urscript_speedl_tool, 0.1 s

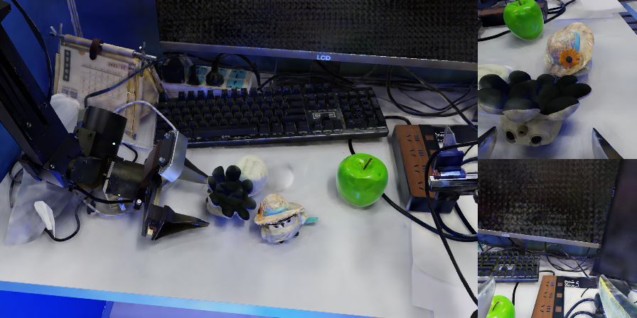R 297 350 447, 2 -9 100, 99 -11 -3, 88. L -55 532 510, 93 37 0, -6 14 -99, 78. Camera 565, 0 66 75, 100 0 0

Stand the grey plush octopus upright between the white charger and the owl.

speedl(in_tool([0.000, 0.000, 0.000, 0.00, 0.00, 0.00]), a=5) # right
rq_move(0) # right
speedl(in_tool([-0.008, -0.003, 0.082, 0.26, -0.01, 0.00]), a=5) # left
rq_move(33) # left
